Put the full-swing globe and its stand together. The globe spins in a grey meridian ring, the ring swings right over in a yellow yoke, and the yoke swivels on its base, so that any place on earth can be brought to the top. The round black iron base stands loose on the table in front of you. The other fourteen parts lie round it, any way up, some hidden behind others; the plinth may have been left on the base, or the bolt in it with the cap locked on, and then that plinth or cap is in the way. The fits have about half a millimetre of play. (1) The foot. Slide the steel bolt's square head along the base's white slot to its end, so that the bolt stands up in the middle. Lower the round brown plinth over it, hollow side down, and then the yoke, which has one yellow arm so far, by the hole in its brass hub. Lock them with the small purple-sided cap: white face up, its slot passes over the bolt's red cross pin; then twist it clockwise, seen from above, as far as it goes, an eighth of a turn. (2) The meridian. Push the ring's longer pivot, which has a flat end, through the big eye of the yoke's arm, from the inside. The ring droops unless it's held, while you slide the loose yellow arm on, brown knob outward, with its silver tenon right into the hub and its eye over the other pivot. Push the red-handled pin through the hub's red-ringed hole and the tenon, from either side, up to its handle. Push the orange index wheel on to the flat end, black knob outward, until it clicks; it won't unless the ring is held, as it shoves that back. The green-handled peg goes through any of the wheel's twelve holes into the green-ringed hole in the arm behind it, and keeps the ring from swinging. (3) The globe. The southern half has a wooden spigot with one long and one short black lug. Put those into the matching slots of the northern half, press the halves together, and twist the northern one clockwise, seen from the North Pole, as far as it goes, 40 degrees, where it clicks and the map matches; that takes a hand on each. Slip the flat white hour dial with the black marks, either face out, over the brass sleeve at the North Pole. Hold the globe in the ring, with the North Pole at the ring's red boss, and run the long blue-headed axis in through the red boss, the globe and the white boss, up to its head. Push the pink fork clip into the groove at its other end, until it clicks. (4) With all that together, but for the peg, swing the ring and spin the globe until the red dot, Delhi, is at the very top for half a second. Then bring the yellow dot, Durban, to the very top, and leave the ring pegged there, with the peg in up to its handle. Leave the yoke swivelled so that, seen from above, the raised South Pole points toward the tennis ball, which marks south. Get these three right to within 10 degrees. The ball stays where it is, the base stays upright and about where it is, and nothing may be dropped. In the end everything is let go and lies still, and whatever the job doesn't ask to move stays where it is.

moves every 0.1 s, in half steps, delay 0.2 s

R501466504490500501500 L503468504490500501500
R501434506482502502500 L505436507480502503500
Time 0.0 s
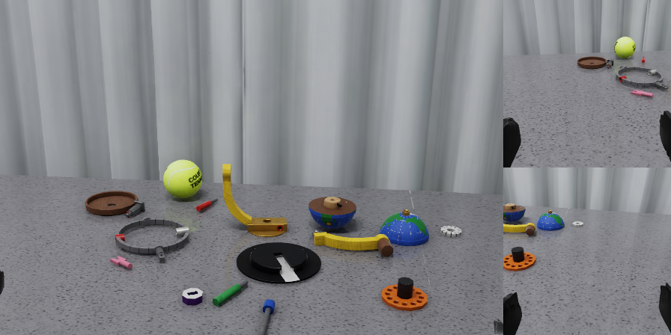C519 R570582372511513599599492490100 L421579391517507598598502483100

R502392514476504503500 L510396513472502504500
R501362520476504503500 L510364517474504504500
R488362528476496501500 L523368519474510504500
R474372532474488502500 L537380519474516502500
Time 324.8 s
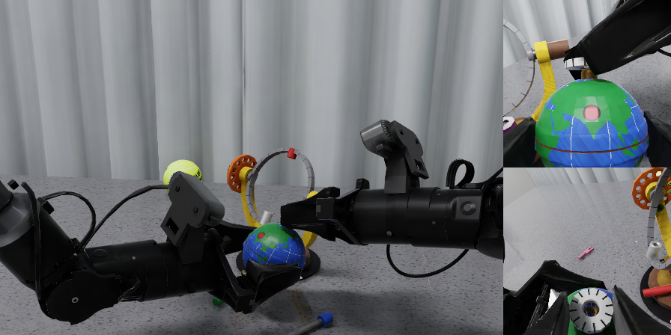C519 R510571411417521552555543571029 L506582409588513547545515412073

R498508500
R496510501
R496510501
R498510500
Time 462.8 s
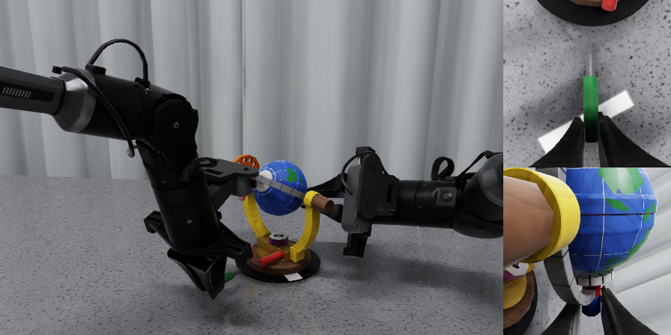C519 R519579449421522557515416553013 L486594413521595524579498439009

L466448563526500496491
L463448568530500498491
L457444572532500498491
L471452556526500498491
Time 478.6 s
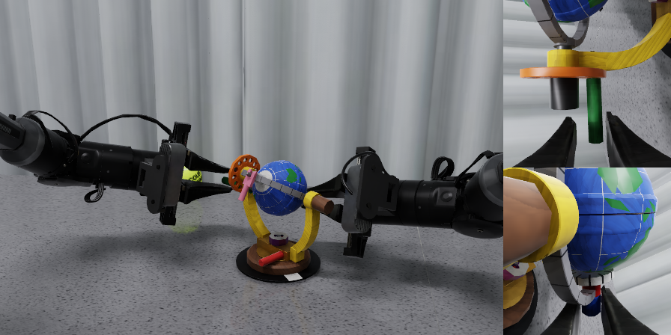C519 R519579449421522557515416553013 L489576460591525532480596482021

L470476504503492495495
L494456531507480489495
L505440552506468483495
L506432562505462479495
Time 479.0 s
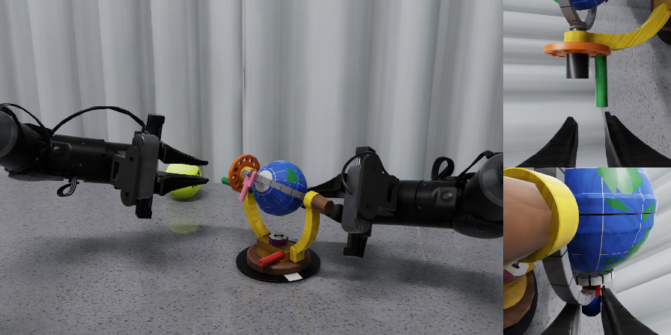C519 R519579449421522557515416553013 L482572460590523536482597482018

L503428562503460477495
L498426561503460477495
L495428553499460476495
L492432547497462476495
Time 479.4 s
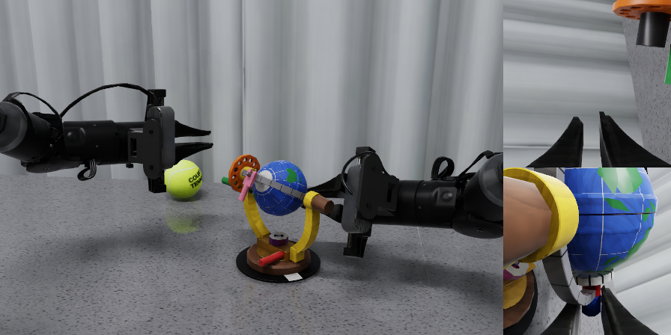C519 R519579449421522557515416553013 L482562469582513555497598481010

L491438540493466477495
L492440533491468477500
L495448523489470475500
L498452514487472476500
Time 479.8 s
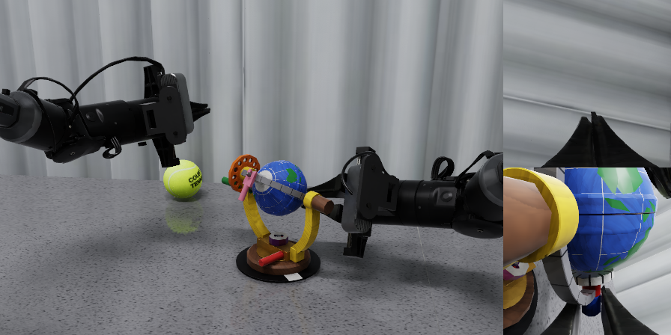C519 R519579449421522557515416553013 L480554478568506573516596477000

L503460506483478478508
L508464499481482478500
L515470490479486479500
L524474483477490479500
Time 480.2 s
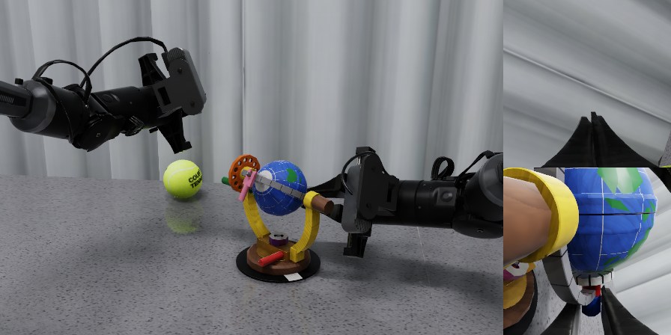C519 R519579449421522557515416553013 L478551481553509584536588468000

L531478476477496481500
L534478471477498481500
L536480467477498479500
L536478465477496479500
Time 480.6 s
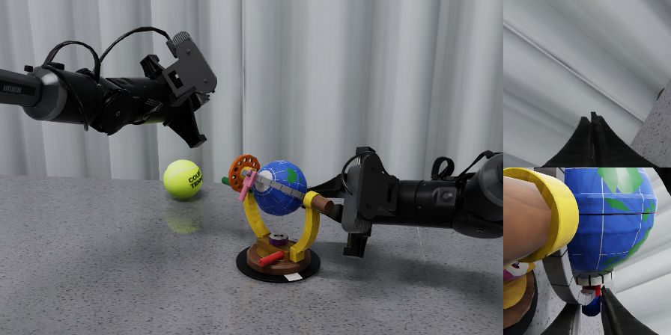C519 R519579449421522557515416553013 L480552479546520586551573455000

L533478463477496481500
L531478463477494481500
L531480461477494481500
L531482459477494483500
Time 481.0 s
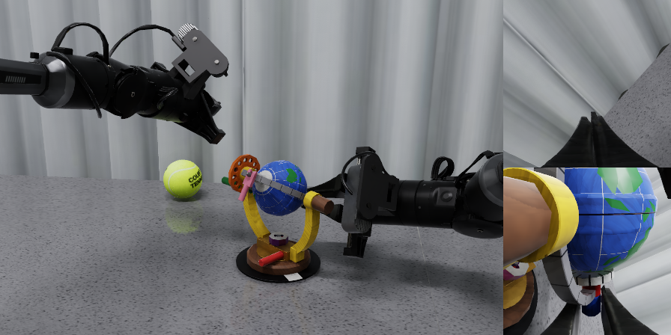C519 R519579449421522557515416553013 L485554472545533583564552444000

L534486453478498487500
L537486448476500487500
L544488441476504487500
L548488437476506487500
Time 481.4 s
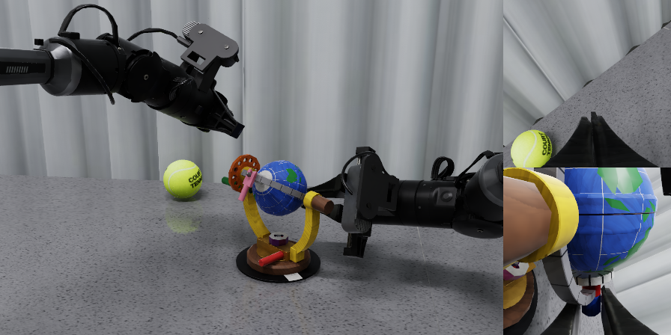C519 R519579449421522557515416553013 L490556463545546577573530439000

L533484461489506493500
L529484462491508495500
L529486462491510495500
L524486470498510498500
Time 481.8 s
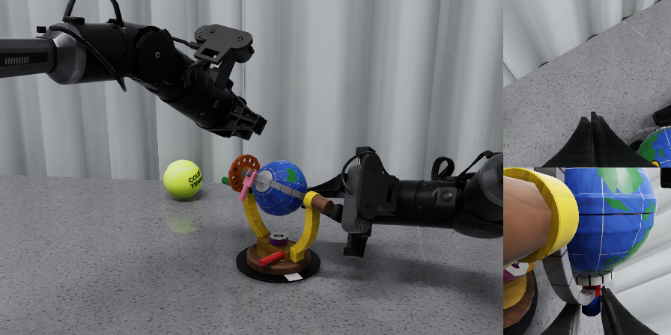C519 R519579449421522557515416553013 L498558452551556565574509434000

L521488479502510502500
L518490483504508501500
L516496486505508503500
L514500488506506503500
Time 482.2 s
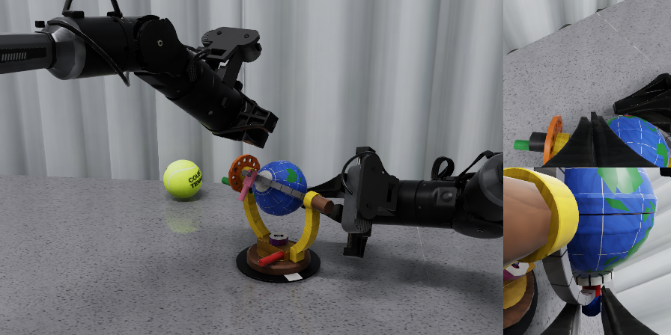C519 R519579449421522557515416553013 L502558444557560557572497431000

L508500497509504505500
L503506504511504507500
L501510510513502506500
L501512510513502506500
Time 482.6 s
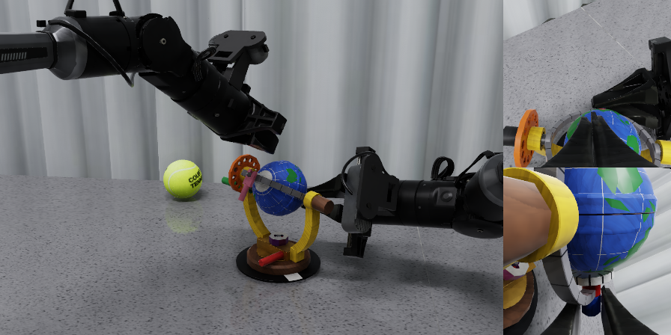C519 R519579449421522557515416553013 L505559440559561553570493429000

L500506514515502506500
L500498516517502506500
L498496518517502506500
L500496518517502506500
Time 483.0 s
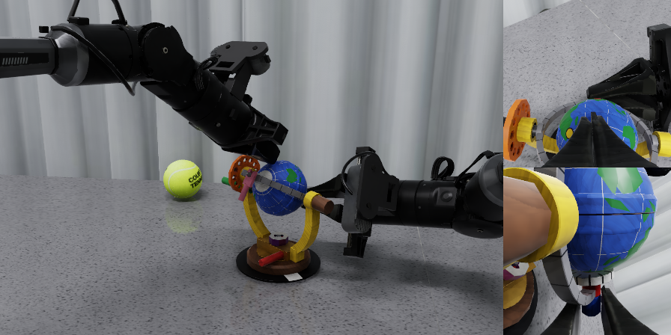C519 R519579449421522557515416553013 L505562439559562551570491429000

L500498518517502506500
L500498518517502506500
L500500518517502506500
L498500518517502506500
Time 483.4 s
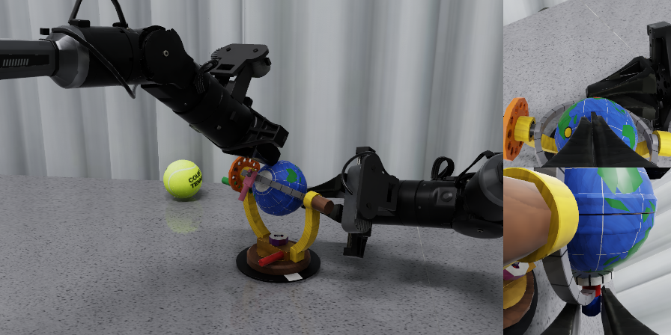C519 R519579449421522557515416553013 L505563438559562551570491429000

L500502518517502506500
L498502518517502506500
L498500518517502508500
L498502518517502508500
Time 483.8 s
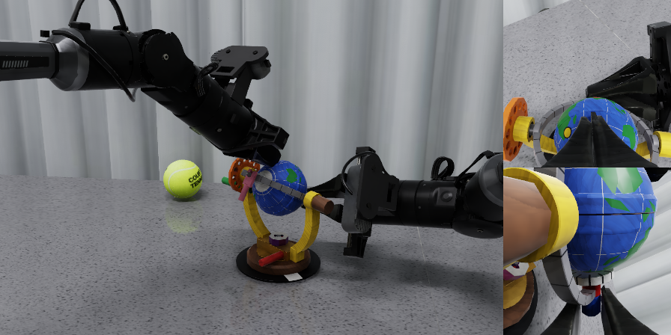C519 R519579449421522557515416553013 L506563439560562551570491429000

L498500518515502508500
L498502518515502508500
L498502514513502508500
L498502512511502507500
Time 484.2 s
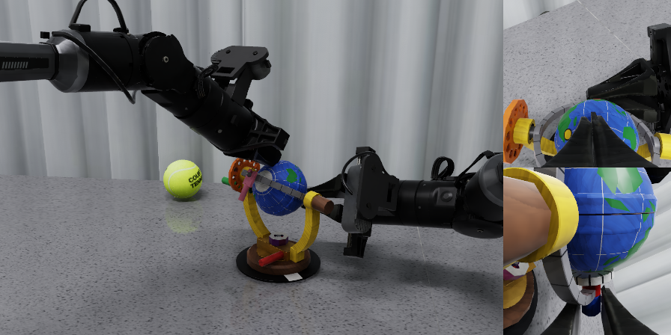C519 R519579449421522557515416553013 L506563439560561553570492429000

L499502508506502503500
L501500504
hold
hold
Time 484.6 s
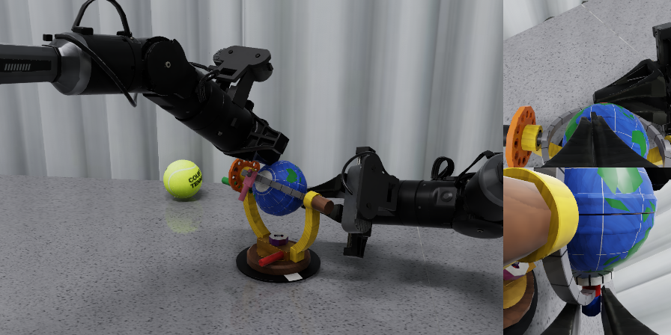C519 R519579449421522557515416553013 L506563440559560555569498428000

hold
L502500498
L505500495498502502500
L511500490
L514500486
L516500482
L514502482
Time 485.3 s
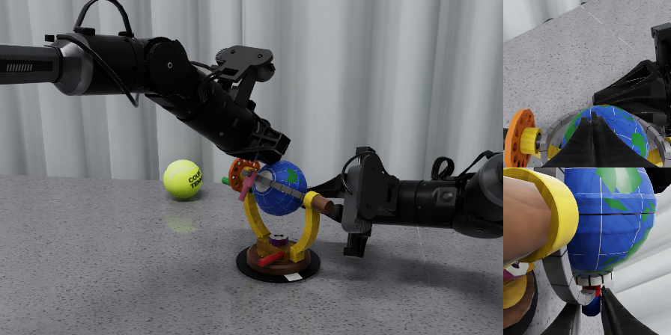C519 R519579449421522557515416553013 L506563440559559555569499427000

L510502484
L508502485
L508504485
L506504485
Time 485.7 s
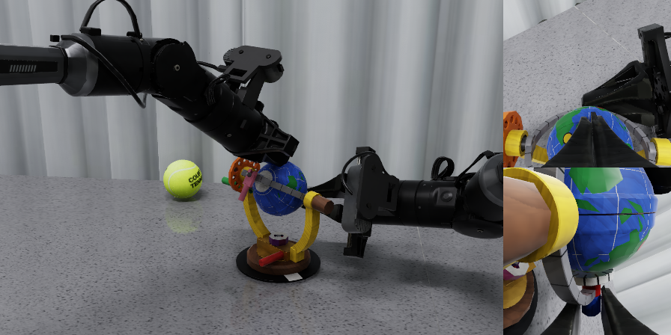C519 R519579449421522557515416553013 L509563438559559555568499427000

L504504485
L501504490
L499504492
L497502492
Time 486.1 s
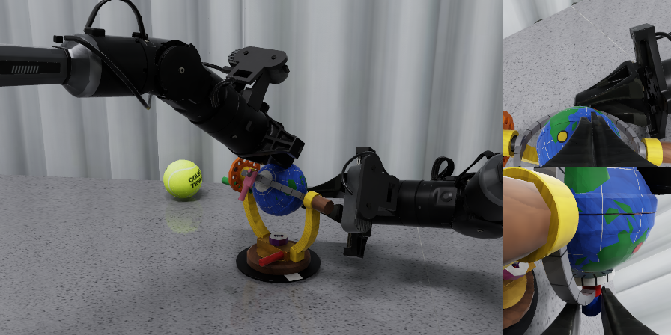C519 R519579449421522557515416553013 L510563437559559555568499427000

L497502494
L497502494
L495502495
L495502495
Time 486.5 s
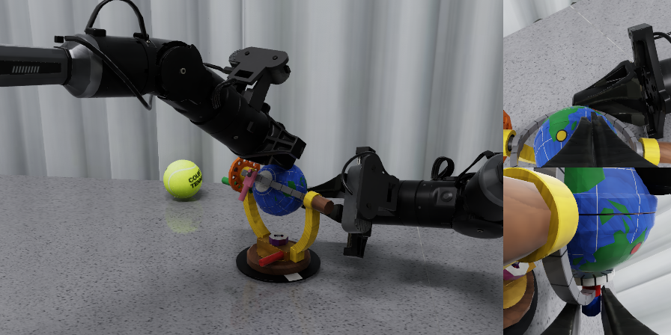C519 R519579449421522557515416553013 L510563436559559554568499427000

L495502497
L497502496
hold
hold
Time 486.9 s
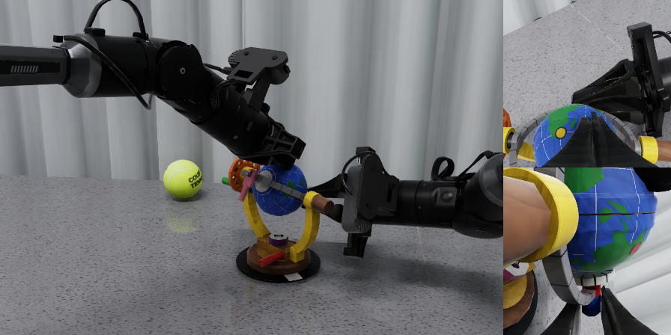C519 R519579449421522557515416553013 L510563436559560554569498427000

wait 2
L500502498
L501502496
L501504494
L503504494
